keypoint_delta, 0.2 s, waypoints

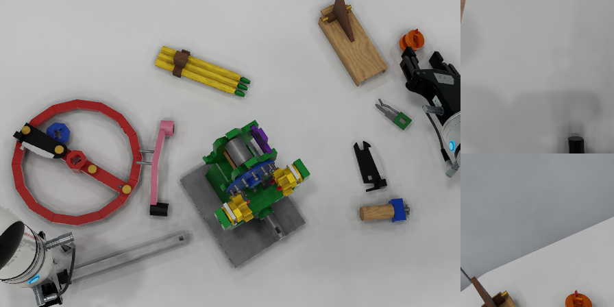R 270 899 385, -18 47 86, 93 36 0, 39. L -225 881 86, -4 100 -2, -32 1 95, 28. Camera 935, 0 96 27, 100 0 0

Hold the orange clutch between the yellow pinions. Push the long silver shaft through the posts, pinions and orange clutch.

R499503517494499500503501500 L497516498499500503502500495
